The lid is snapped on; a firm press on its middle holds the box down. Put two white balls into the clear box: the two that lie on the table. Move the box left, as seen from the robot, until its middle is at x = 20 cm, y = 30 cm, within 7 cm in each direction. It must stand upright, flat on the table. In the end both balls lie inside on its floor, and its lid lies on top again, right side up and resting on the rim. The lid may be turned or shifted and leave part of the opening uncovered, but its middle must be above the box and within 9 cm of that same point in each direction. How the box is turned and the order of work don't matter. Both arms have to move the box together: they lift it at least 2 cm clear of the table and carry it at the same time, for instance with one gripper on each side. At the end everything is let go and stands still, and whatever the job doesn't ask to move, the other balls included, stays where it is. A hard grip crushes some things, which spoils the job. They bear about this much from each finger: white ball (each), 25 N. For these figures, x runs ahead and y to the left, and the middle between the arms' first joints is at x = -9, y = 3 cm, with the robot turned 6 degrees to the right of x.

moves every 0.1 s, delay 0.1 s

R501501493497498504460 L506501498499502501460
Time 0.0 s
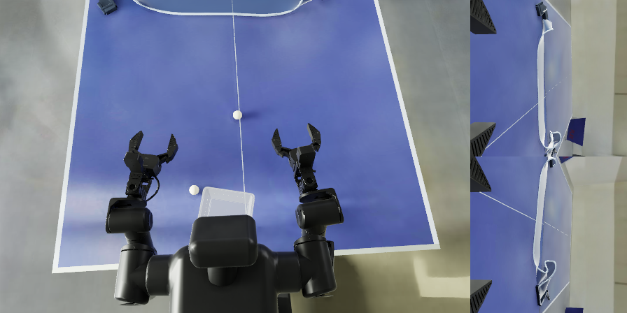C572 R548755371485526595599498516108e562784245 L428757367512525596599499488108e421788239

R501501486494495508460 L513503496499505501460
R505498481492494512460 L528504492497510503460
R507497478491494513460 L538508488496513504460e473494502
R508495479491495513460e538492516 L546506484496516505460e468493505
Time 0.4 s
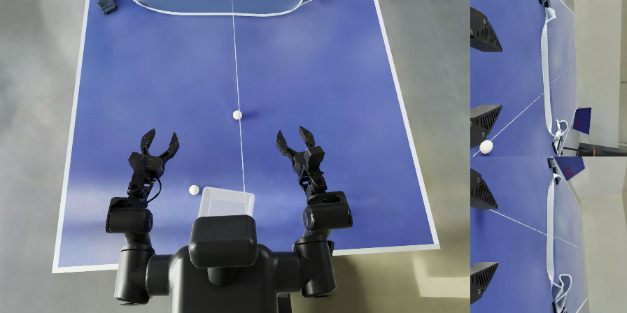C572 R546757364472534590596513525067e560784249 L436759364520529594598501478068e417787239

R512500480490496512468e558487505 L546510481494517507460
R509502474486492516481e565483498 L549510478494519507460
R511499467485491519493e570478485 L548508476495519506465
R511500458481488525500e576470470 L545510471495519506477
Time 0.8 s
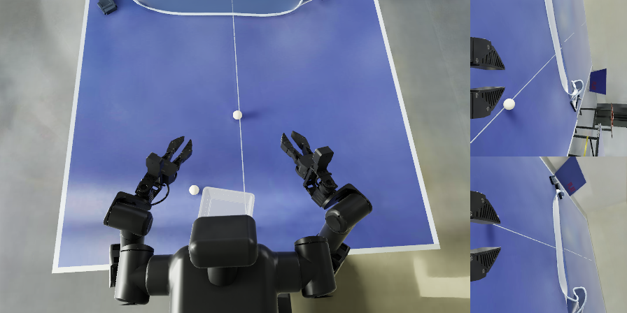C572 R545758359462538584592526530033e570781250 L455763356540539583589506454017e407784243

R511503452477487528500e574464459 L544510468495519506491
R510509450475486529500e563462456 L540511464494519506500e477488519
R507514453476487527500e547465459 L537510462494520506500e477487522
R499524451479489522500 L528509462495519507500
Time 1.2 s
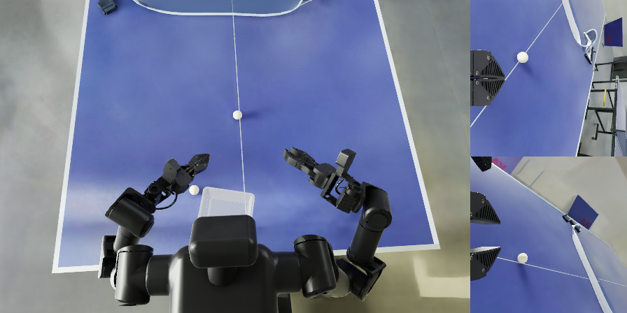C572 R544759342433538564569563535032e590772238 L473768341558549565572507431000e399780249

R487528443481488521500 L530510457495520507500
R479531441482488520500 L526509454495520507500
R475533444482489520500e491494466 L523509452494520507500
R469534446483488521500e488496471 L516508452494519507500e474474526
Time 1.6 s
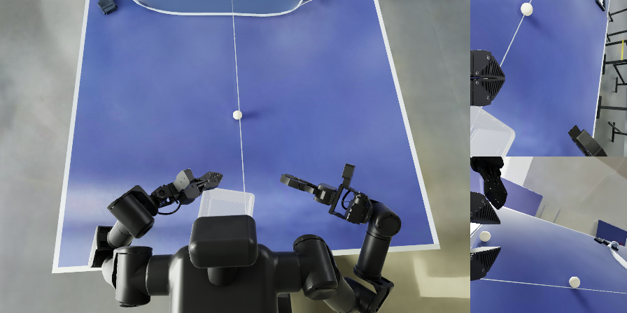C572 R538768320413528542540588526032e592768225 L485772322569560541548506412000e392775257

R469538446482488519500 L510507454495519507500
R468534450483489519500 L507505460496517506500
R469531453485490519500 L507505461496515505500
R478524464489492513500 L504504474497510504500e490483516
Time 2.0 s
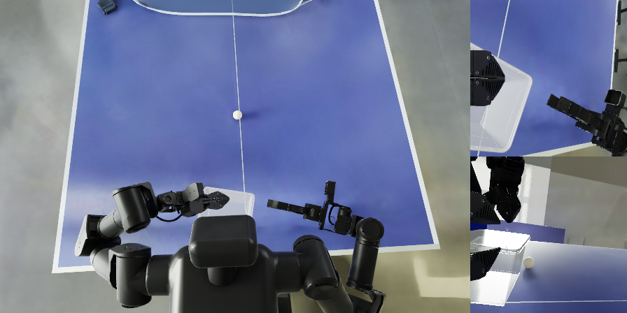C572 R525782300403508522510599509032e587767217 L490775303571568518523501403000e385766266

R485515476492495508500e503494493 L502503485499506503500e489483512
R493506489496498503500e505495497 L500501496500503502500
R498504495
hold
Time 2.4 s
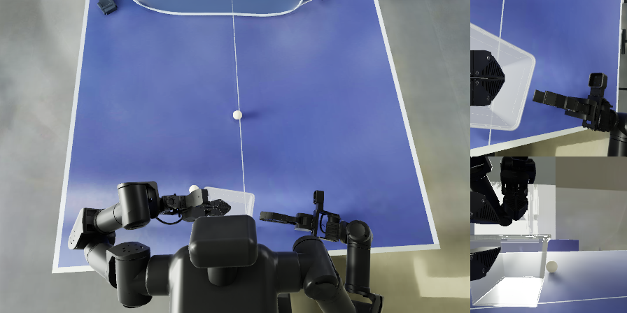C572 R520787291401500516500600500032e587765213 L491776297570571511515500401000e382762270

hold
hold
R490502502 L500511500
R479503504 L500521501
R478500504e508496502 L499523494e475480481
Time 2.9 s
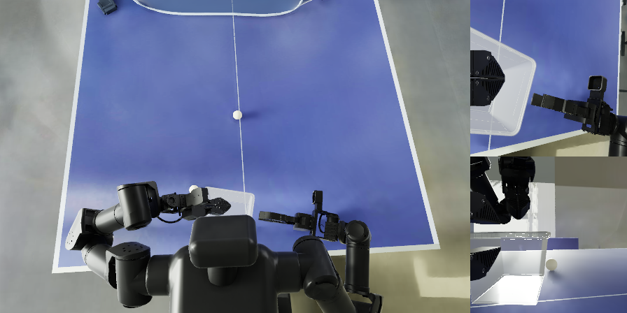C572 R518788292401501516501600499032e587765213 L491778299570571512515502401000e379760269

R482498503e514491502 L499519493e480481488
R486500498 L497516498
R486499498 L497515497
R492498500e508495502 L497511497
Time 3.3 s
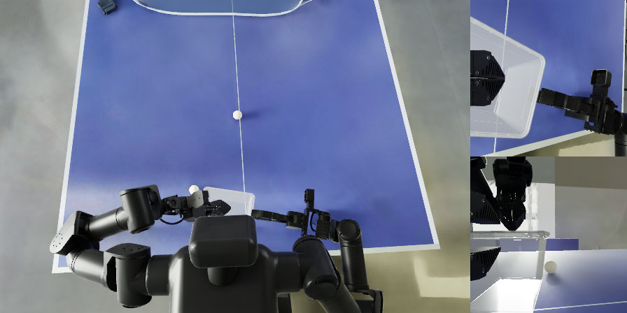C572 R511788293401501516501600499032e590764214 L491784298571570511514502401000e373754263

R496498500e509495503 L496510496
R497498499 L496509495497499502500
R497497499 L496509495497499502500
R497497499 L496509495497500502500e497496498
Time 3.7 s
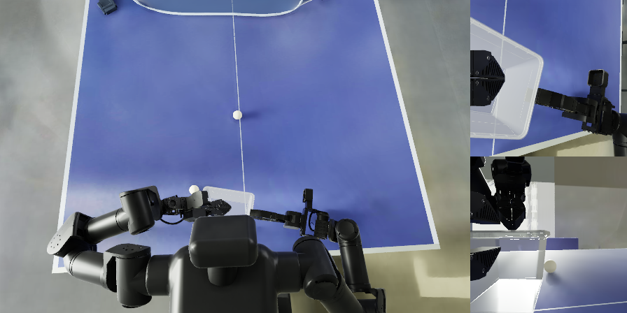C572 R511789294401501517501600499032e592762214 L491784298571569512515502401000e371753262

R497497499 L496509495497500502500e497496499
R497497499 L495509495497500502500
R497497499 L495509495497500502500
R497497499 L496509495497500502500
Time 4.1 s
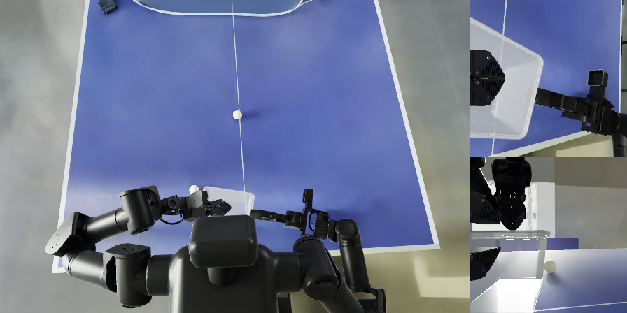C572 R510789294401501516501600499032e592762214 L491784298571569512515502401000e371752262

R498497499 L496509495497500502500
R498497499 L496509495497500502500
R499497499501499501468 L496508495497500502500
R500497499501499501468 L496506495498500502500
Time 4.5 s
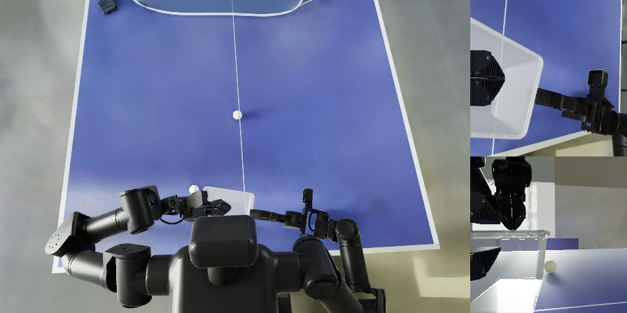C572 R510789294401501516501600499028e592762214 L491784298571569512515502401000e371752262

R500494499500499502477e510493502 L496506495498500502500
R500499499500500500491e509493501 L496506495498500502500
R499500498500500500491 L496507496498500502500
R499500499500500500491 L496507496498500502500
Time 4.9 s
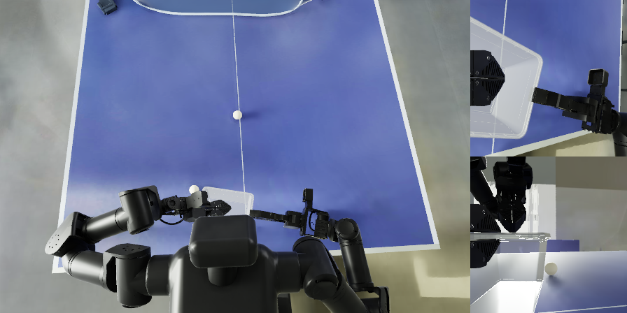C572 R511788293401500516500600500009e594760215 L491784298571569512515502401000e371752262

R499497500500500498491 L496507497498500502500
R499495500500500497491 L496507497498500502500
R499491500500500496491 L496507497
R499488500499500495491e518483501 L496507497
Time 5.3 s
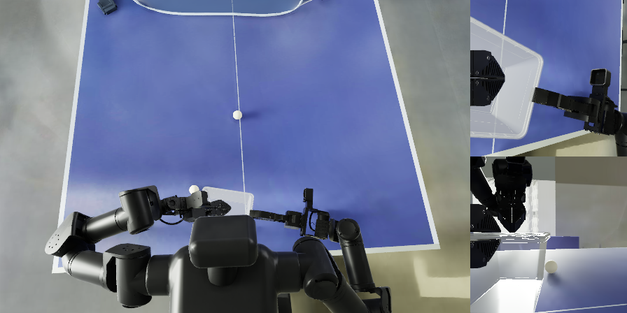C572 R511787293401504516503600499009e596759214 L491784298571569512515502401000e370752262

R499486500500499495491e519482502 L496507497e497493503
R498486499500499495491 L496507497e496492503
R499491499 L496507496
R499495499 L496507497
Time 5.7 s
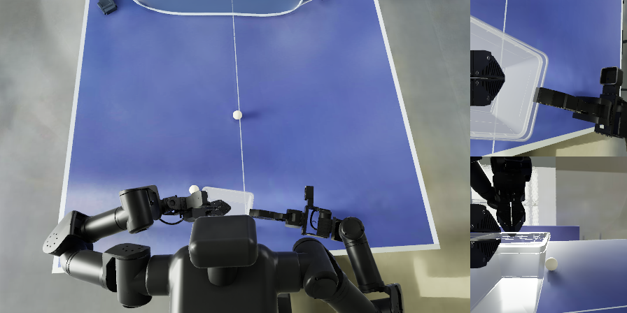C572 R510783293402511516511599498009e601754215 L491784298571569512515502401000e370750263

R499497500 L496507497
R499497500 L496507497
R499497500 L496507497
R499497500 L496507497
R500497500 L496507497
R500497500 L496507497
R500498500 L496507497
L496507497
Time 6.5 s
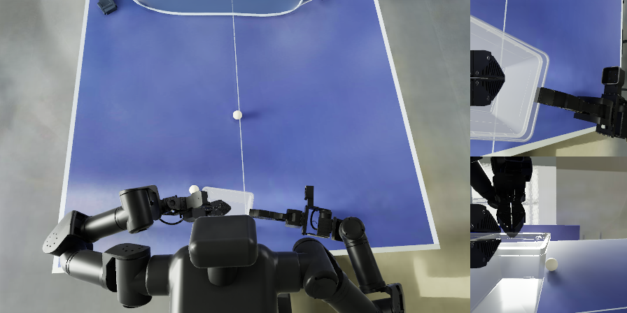C572 R510783293402512515512599498009e601753215 L491784298571569511515501401000e370750263

L496507497
L497496498
L499485500498499502500
R500497502500501498491 L495473503500497503500
R500495502499501497491 L490466504501496502500
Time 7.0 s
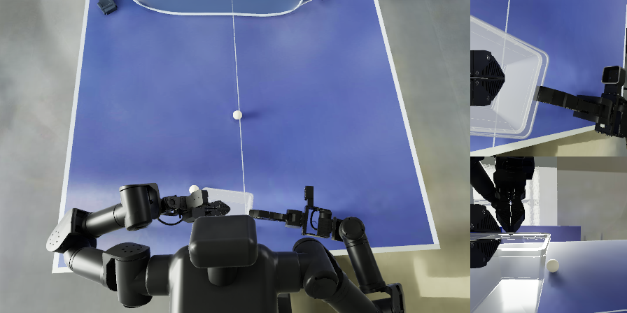C572 R510782293402511515511599498009e601753214 L490781296569571509515498401000e371750266

R501490498500500501491 L478470513502494502540e482464504
R504485498501500506491 L468479517501492503540e469451485
R526491497500500504491 L453493521500491505540
R547500497 L445499523500491505540
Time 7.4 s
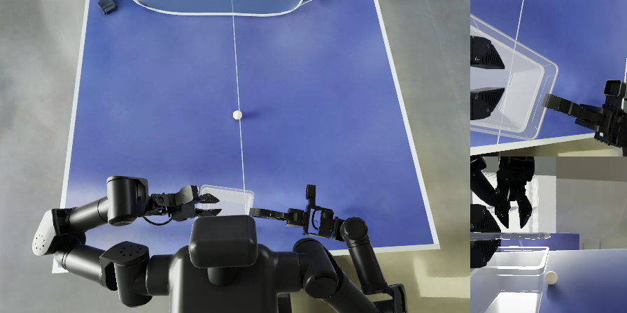C572 R512775293401506515506600499009e602751214 L479771299566574514524498403032e366740266

R562506499 L445511521499491505529
R566508498 L448520518498492506518
R568508499e513484505 L453536522497488505507e508542466
R567505500e514485507 L459550524497486505500
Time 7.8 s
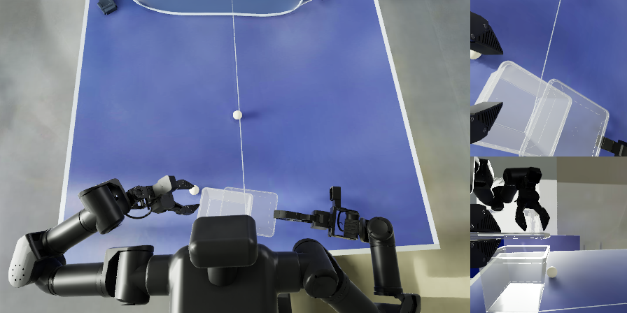C572 R535774291401505515504600499009e605747214 L459776309557579522535501406066e360732248

R564507497499500497491 L476559516496489504500
R560505498 L486561513496491503500
R545503500e518470506 L493547507496494502500
R531505498e519465505 L495532503497496502500
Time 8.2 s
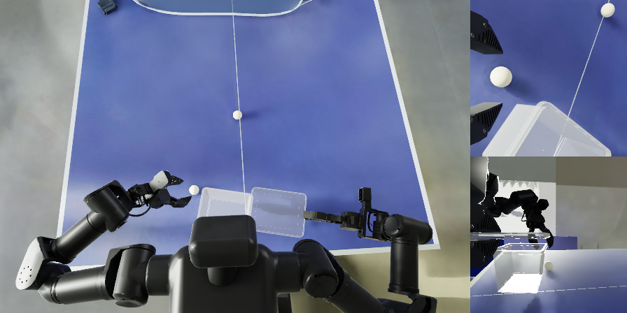C572 R559774291401504516504600500009e610742216 L449797318549583528549501413067e361739242

R516508496497500497491 L498513504
R507508497498500498491 L500503501
R502505499
R502505499
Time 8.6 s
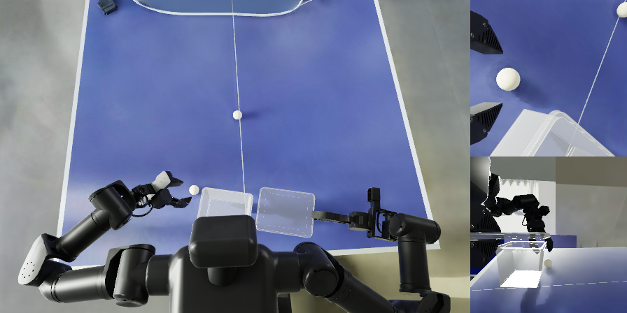C572 R565774290401505516505600500009e614734217 L448803318547584527551500414067e362740243

R501505499
R501505499
R501504499
R501502499
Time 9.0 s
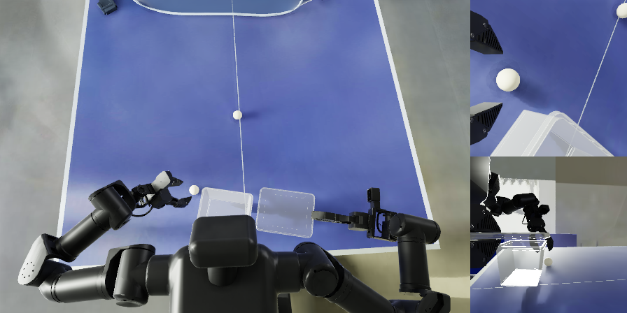C572 R565775290401506516506600499009e614734217 L447803319547584528551500414067e362740243

hold
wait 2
L506508502
L511517505
L514523506
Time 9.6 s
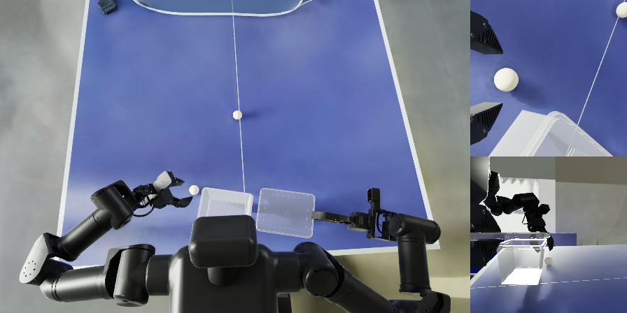C572 R565776290401506516506600499009e614734217 L449805319547584528551500414067e363742244

L515525507
L513520505499501500494
L510513504499501500494
L504506503500500500470
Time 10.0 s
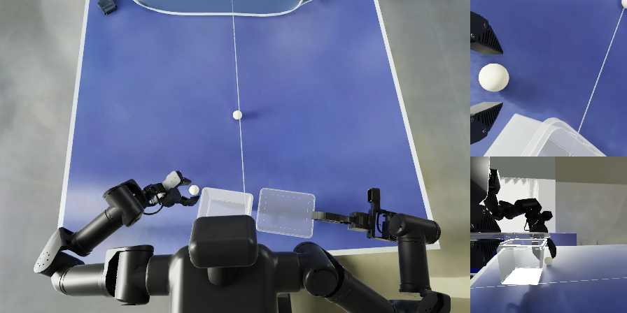C572 R565776290401507516506600499009e614734217 L455813322547584528551500414064e366749248

L500503501500500500472
L499502501500500501480
L498502500499500501492
L499502499
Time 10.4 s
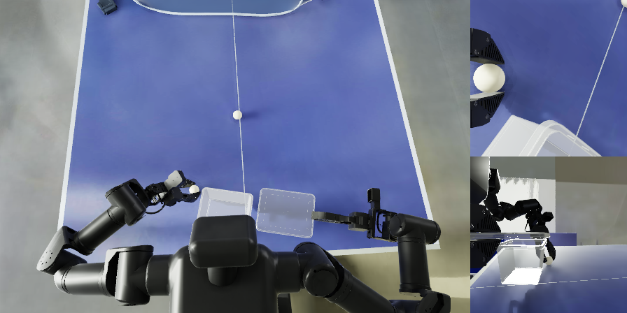C572 R565776290401507516506600499009e614734217 L456814323547584528551500414039e367751249

L498502499
L499502499
L499501499500500500507
L499501499
L498502499
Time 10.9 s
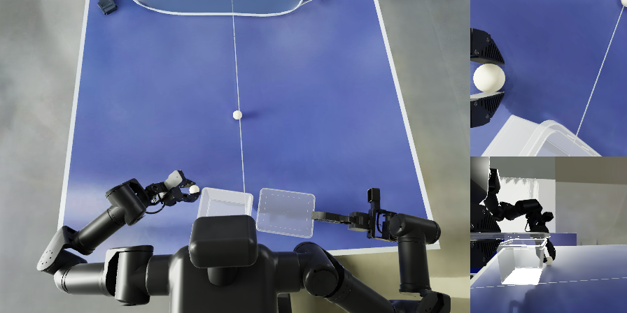C572 R565776290401507516506600499009e614734217 L456814322547583528550500414039e367751249

L498501500
L499501500
L498491499499502501500
L498481498499504501500
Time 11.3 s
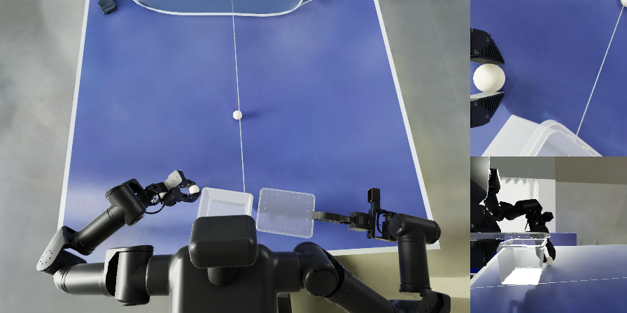C572 R565776290401507516506600499009e614734217 L455814322547584527550499413039e367750249

L498457499502510501500
L496440498502514501500
L496431498503516501500
L500430495503517501500
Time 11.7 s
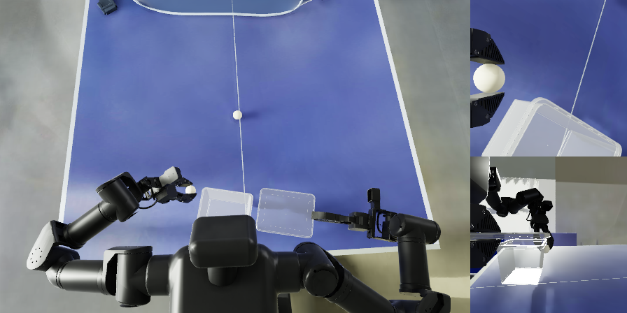C572 R565776290401507516506600499009e614734217 L454797318550585517536498407039e364742255

L520445485503519501500
L540460477503520501500
L556480470502520501500
L560492471503518501500e542519566
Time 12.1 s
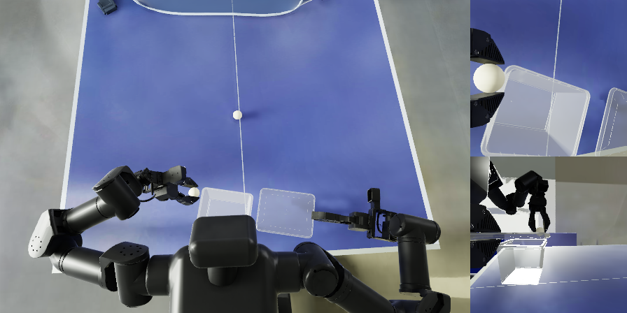C572 R565776290401507516506600499009e614734217 L464779311551586505511498401039e367739269

L560498468501518501500e542502563
L555499472501516501500
L538498484502511501500
L524498490501507500500
